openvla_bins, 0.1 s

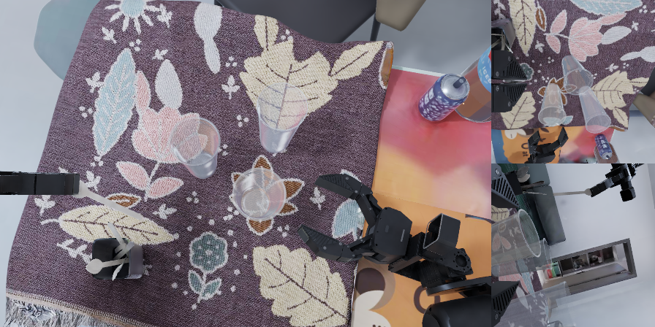R 100 65 784, -92 -39 4, 36 -80 48, 92. L -227 26 596, 54 5 84, 84 3 -54, 4. Camera 923, 0 -25 -97

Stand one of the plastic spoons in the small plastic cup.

131 123 117 117 119 126 197 139 123 127 134 141 127 0
